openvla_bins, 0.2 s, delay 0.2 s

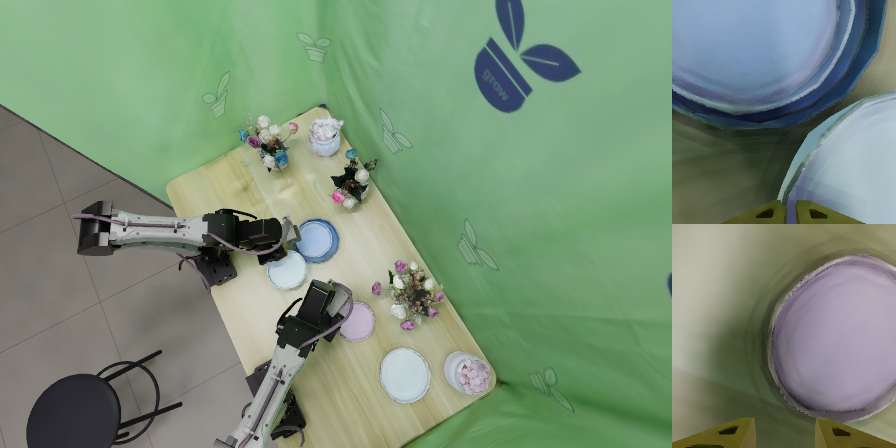R -9 244 911, 34 11 93, 80 49 -35, 22. L -154 79 988, 47 29 83, 35 81 -48, 2. Camera 1035, 0 -24 -97

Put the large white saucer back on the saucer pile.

128 128 128 128 128 128 60 131 114 132 127 123 118 0
